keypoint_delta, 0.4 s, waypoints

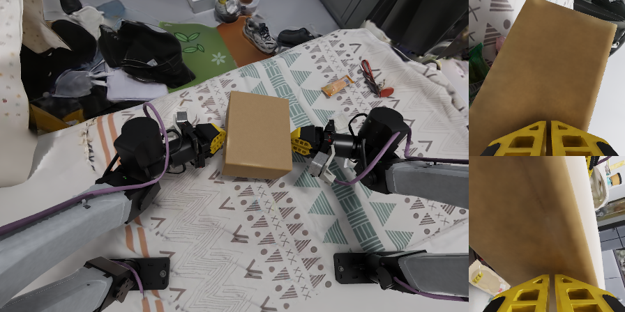R 147 450 180, -97 16 20, -8 -92 38, 4. L -30 425 183, 80 30 51, 7 -90 42, 3. Camera 551, 1 96 29, 100 -1 0

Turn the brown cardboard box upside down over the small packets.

R496489502500495507501502500 L501509497503503495501510490
